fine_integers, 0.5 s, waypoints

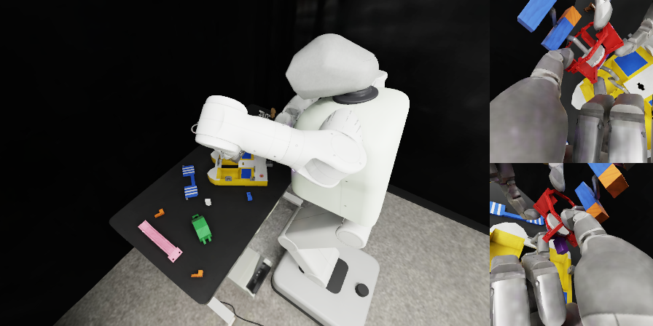R 405 -24 217, 73 68 6, 13 -23 96, 30, tips -46 -77 197, -45 -117 199, -24 -79 96, -4 -83 91, 16 -88 80. L 433 19 224, 20 -95 -25, -14 22 -96, 42, tips -48 69 199, -46 120 199, -25 76 100, -5 79 94, 14 83 85. Camera -22 656 935, 36 -57 -74, -84 -54 0
40499,-2395,21739,9789,16426,19580,3004,-4627,-7666,19730,-4499,-11712,19854,-2391,-7858,9609,-432,-8264,9057,1640,-8811,7970,43346,1862,22387,-3596,23998,-18797,4192,-4751,6906,19881,-4620,12003,19863,-2494,7648,9951,-476,7872,9414,1407,8250,8461

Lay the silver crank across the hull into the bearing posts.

40488,-2414,21732,9783,16418,19570,1483,-4641,-7643,19737,-4499,-11715,19854,-2391,-7859,9609,-426,-8254,9067,1633,-8821,7960,43585,2615,22513,-3591,23998,-18804,4609,-4751,6906,19881,-4620,12003,19863,-2494,7648,9950,-477,7875,9410,1407,8250,8461
